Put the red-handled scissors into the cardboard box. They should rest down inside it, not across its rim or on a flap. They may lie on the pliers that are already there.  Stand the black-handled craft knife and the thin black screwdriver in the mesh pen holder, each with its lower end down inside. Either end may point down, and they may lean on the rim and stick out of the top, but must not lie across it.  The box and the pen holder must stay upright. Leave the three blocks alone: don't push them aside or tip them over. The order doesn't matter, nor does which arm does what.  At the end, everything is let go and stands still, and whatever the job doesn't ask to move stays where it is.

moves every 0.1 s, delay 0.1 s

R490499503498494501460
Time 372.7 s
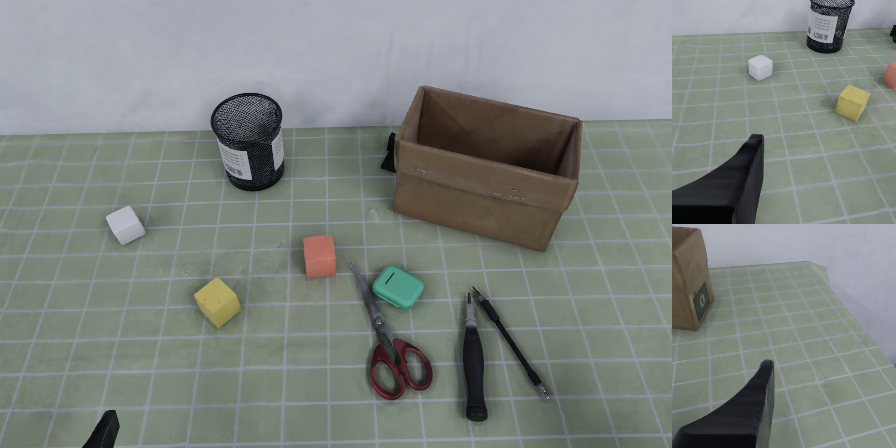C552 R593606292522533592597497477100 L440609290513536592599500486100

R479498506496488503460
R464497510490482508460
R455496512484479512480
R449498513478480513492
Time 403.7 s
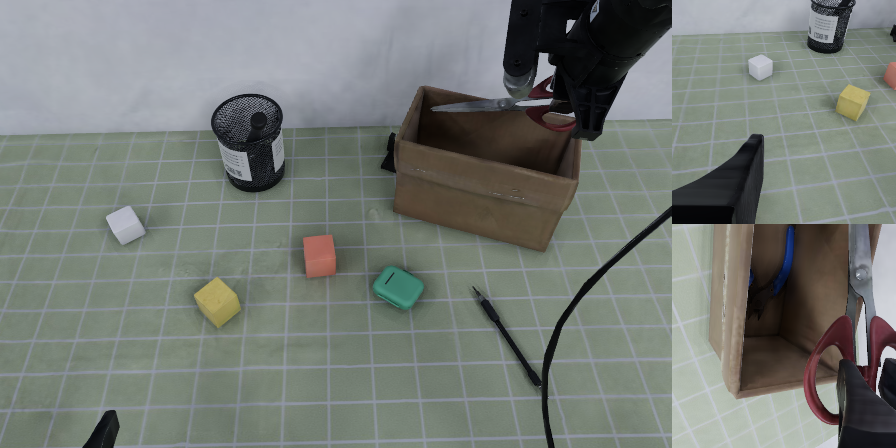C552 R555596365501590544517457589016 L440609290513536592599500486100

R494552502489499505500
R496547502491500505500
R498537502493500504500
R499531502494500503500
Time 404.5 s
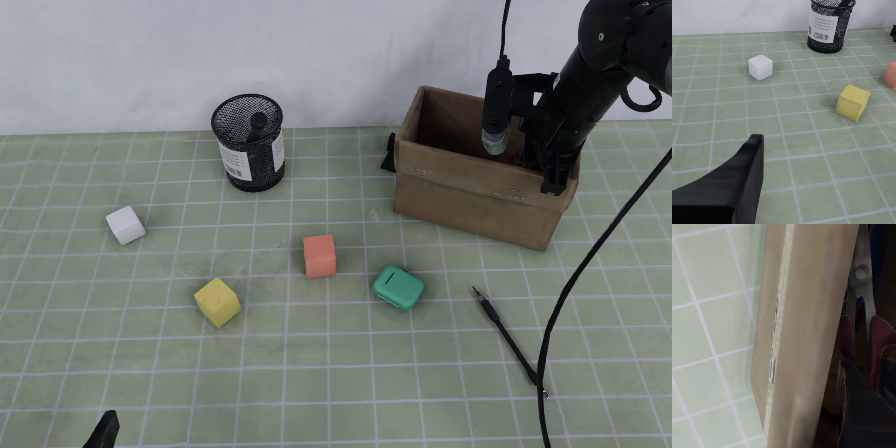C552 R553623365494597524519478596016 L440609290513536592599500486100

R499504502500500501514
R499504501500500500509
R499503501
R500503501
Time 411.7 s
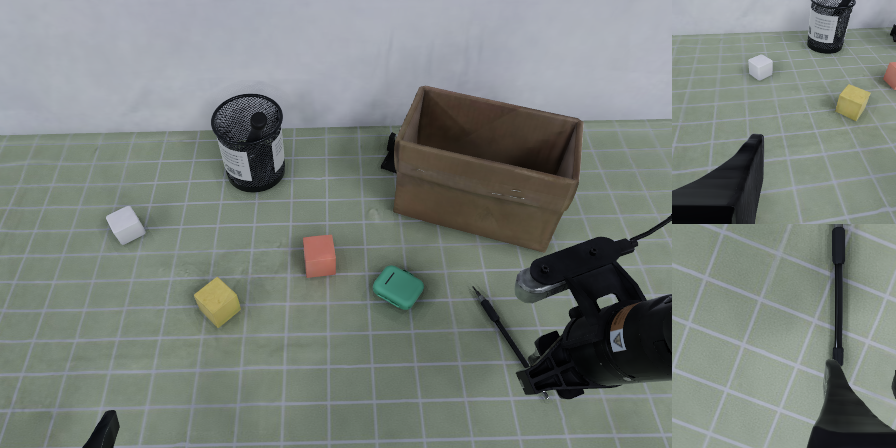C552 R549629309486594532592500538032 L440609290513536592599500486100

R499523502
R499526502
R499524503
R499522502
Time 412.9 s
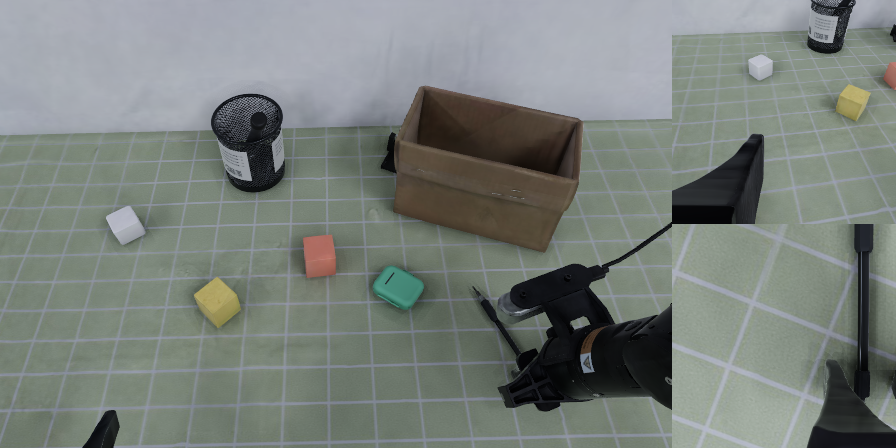C552 R548641310486594532592500538031 L440609290513536592599500486100

R501503497500500500492
R500502497500500500492
R500502497499500500492
R500502498499500500492
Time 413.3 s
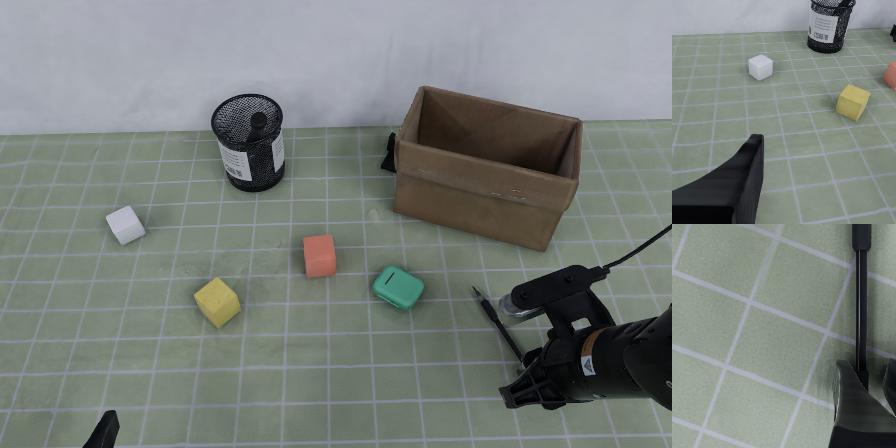C552 R548642310487594533592500538019 L440609290513536592599500486100

R500502498499499500492
R500502498500499499493
R500502498500499499495
R500502498500500500495
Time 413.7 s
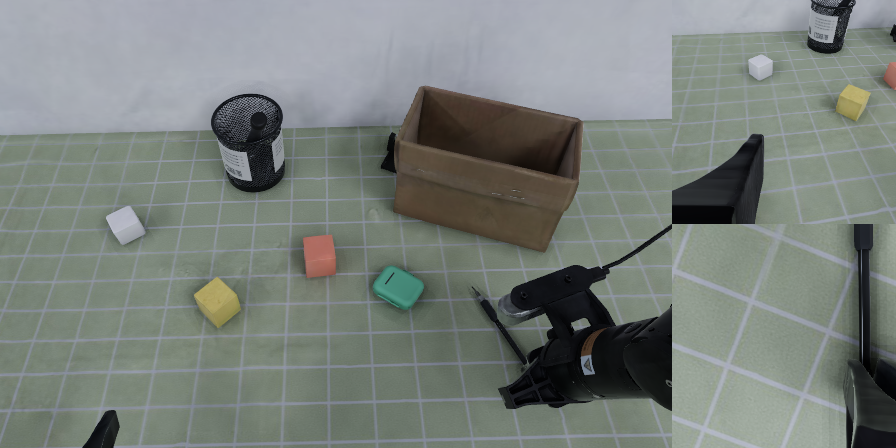C552 R548642310487594533592500538008 L440609290513536592599500486100

R500502498499499500495
R500502497499499500495
R500502497499499500506
R500502498
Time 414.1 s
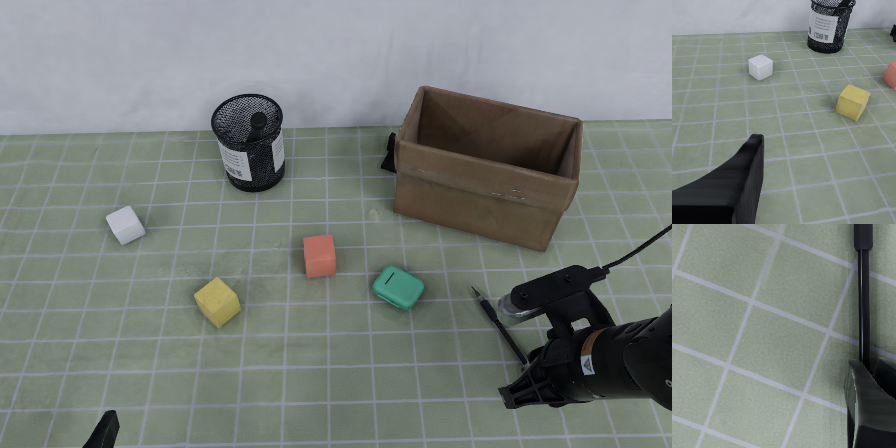C552 R548642310486594533592500538008 L440609290513536592599500486100

R501502498
R501502498
R501502498
R501502498
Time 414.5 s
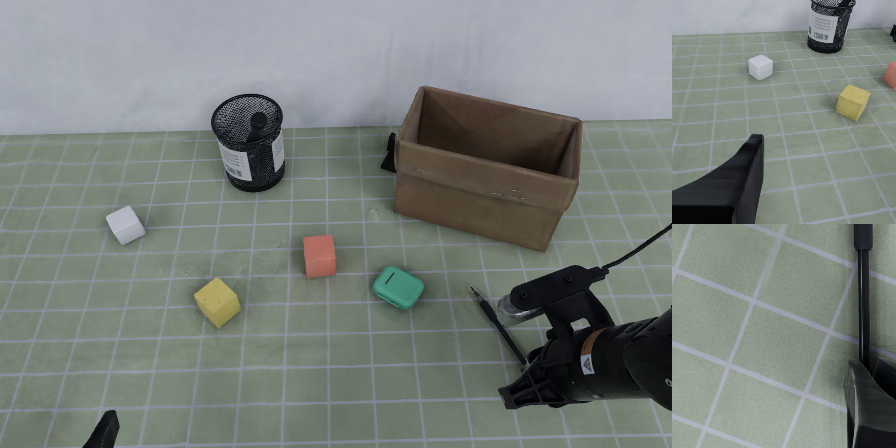C552 R548642310486594532592500539008 L440609290513536592599500486100

R501502498
R501502498
R501502498
R501502498
R501502498
R501501498
R501501498
R501501498
R501501499
R501501498
R501501498
R500486499504502503500
R499470500508504507500
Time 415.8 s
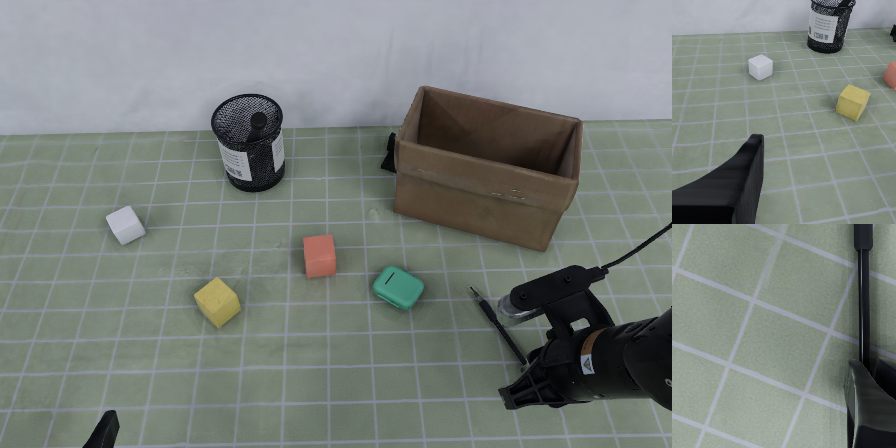C552 R548641310486593533592500539008 L440609290513536592599500486100

R494453503510513515500
R491444506510520521500
R486441509507525527500
R482441513504526529500
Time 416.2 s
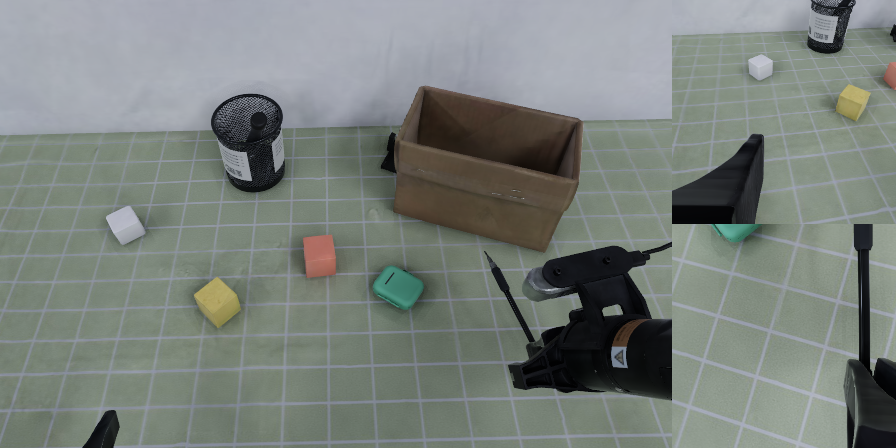C552 R546627311477586545595512527008 L440609290513536592599500486100

R475441519501525531500
R470439524499525532500
R466441527496523533500
R462443529493522533500
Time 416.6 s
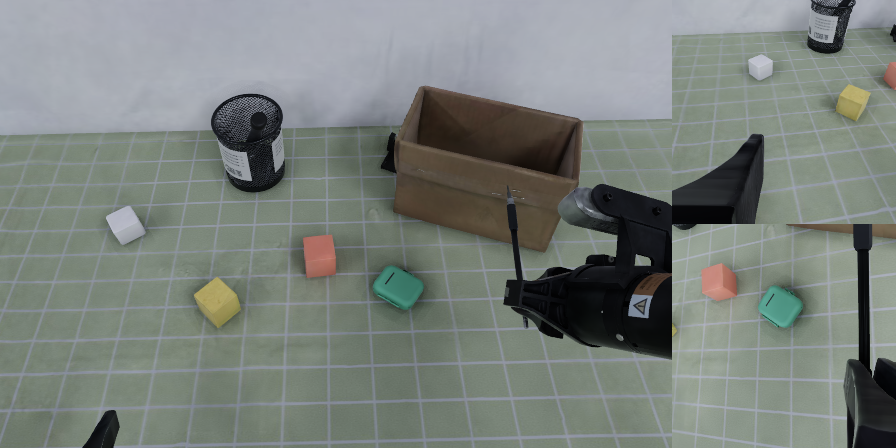C552 R540612316466578553592538504008 L440609290513536592599500486100

R458446531491520533500
R456451532488519533500
R454455534486517533500
R452458535484516533500
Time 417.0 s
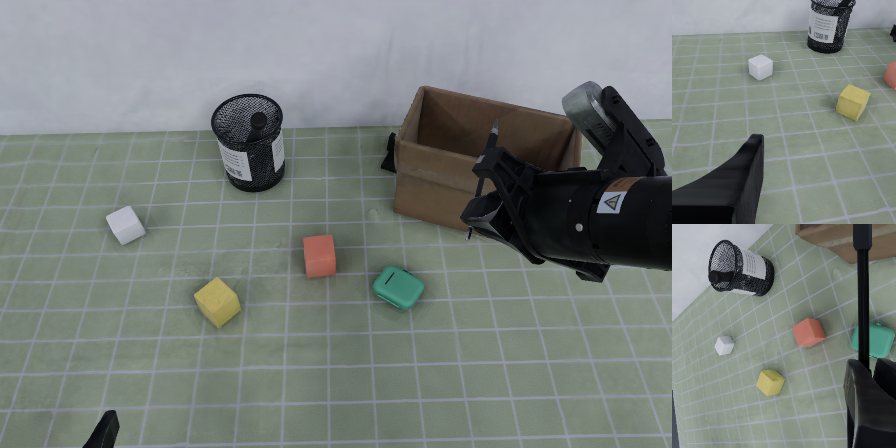C552 R525594329452567557567570475008 L440609290513536592599500486100

R449461537483514533500
R448462537482513533500
R447465538481511533500
R446467538480510533500
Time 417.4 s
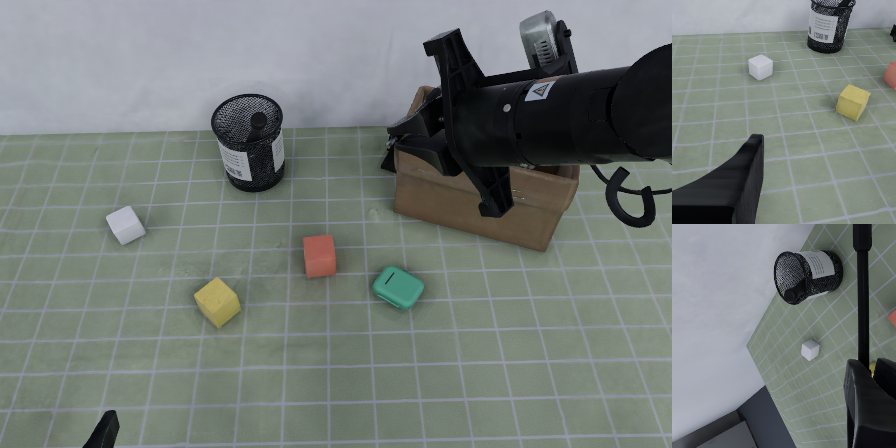C552 R509582342439558555533581451008 L440609290513536592599500486100

R445470539480508533500
R444473539479507533500
R443478539479505533500
R443482539478503533500
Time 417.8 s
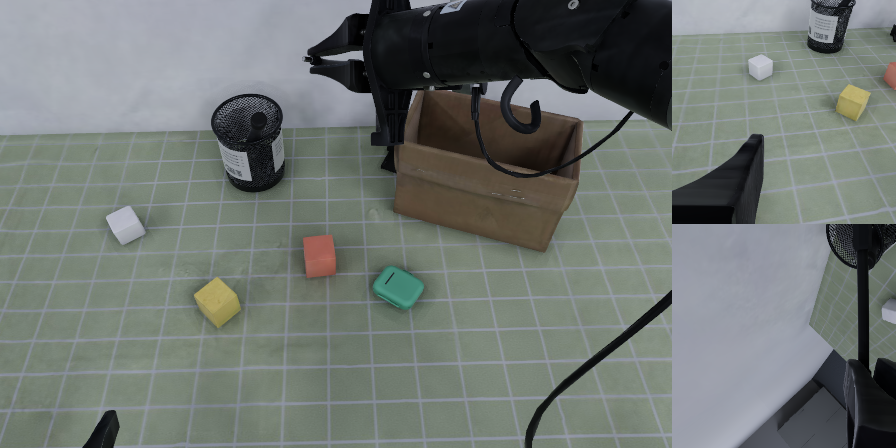C552 R491576357427546550498573432008 L440609290513536592599500486100

R443491539478501533500
R444498537478499532500
R456509527479498527500
R466517518480498522500
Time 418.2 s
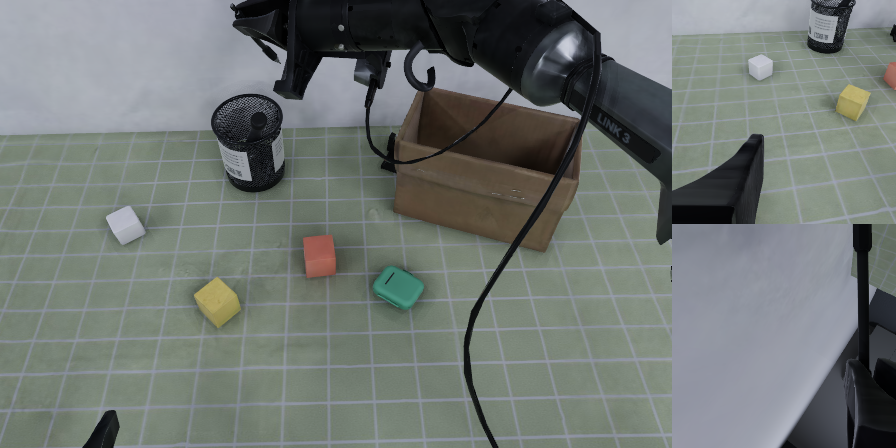C552 R473577372416530544474549417008 L440609290513536592599500486100

R480515507483498515500
R488509501487498511500
R493499496492498507500
R495490494497498505500
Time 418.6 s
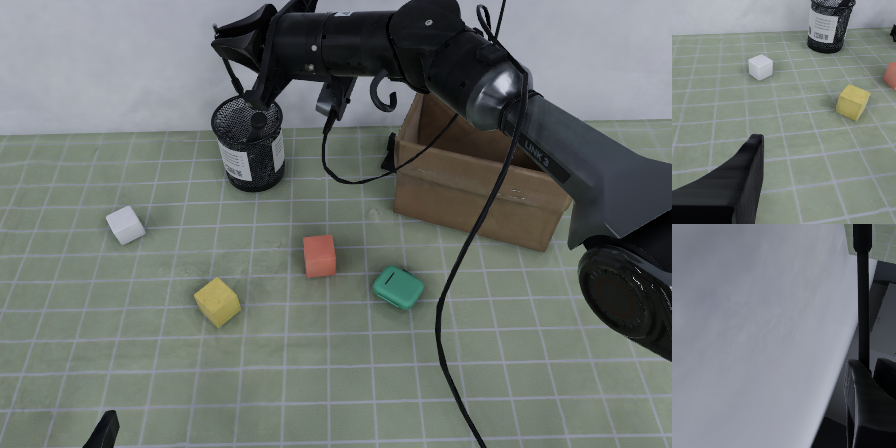C552 R467587377412525540467528410008 L440609290513536592599500486100

R497487495499498503500
R497487495
R497487495
R498489495
